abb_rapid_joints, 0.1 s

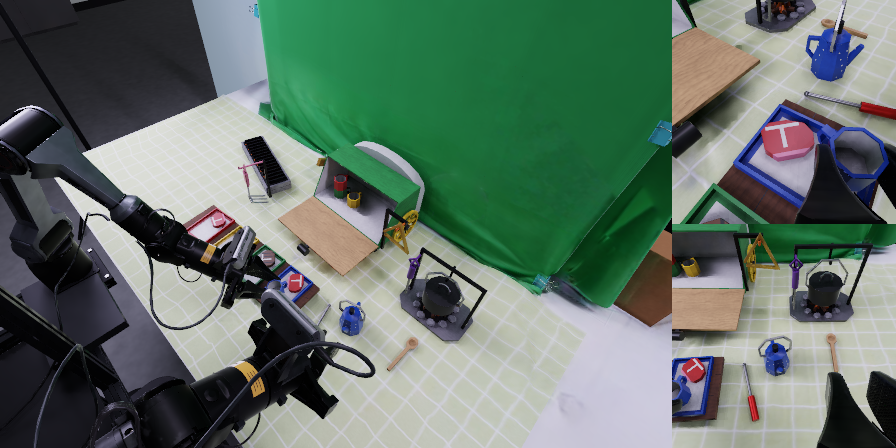R joints 1 42 -28 3 25 -4, 251 -289 218, 83 2 -56, 3 -100 1, 20. L joints -52 111 -47 -1 -28 1, 288 -76 68, 52 -68 -52, -79 -61 0, 32. Camera 125 -444 698, 45 48 -75, 74 -68 0
T_ROB_R: MoveAbsJ [1.0,41.7,-28.3,3.4,24.8,-3.9], vmax, fine, tool0;
T_ROB_R: g_MoveTo 19.9;
T_ROB_L: MoveAbsJ [-52.5,111.2,-46.6,-0.8,-28.1,1.4], vmax, fine, tool0;
T_ROB_L: g_MoveTo 31.7;

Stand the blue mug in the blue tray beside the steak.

T_ROB_R: MoveAbsJ [0.4,42.4,-28.4,4.6,24.9,-5.3], vmax, fine, tool0;
T_ROB_R: g_MoveTo 20.3;
T_ROB_L: MoveAbsJ [-52.3,113.3,-46.4,-0.4,-30.0,1.2], vmax, fine, tool0;
T_ROB_L: g_MoveTo 21.0;
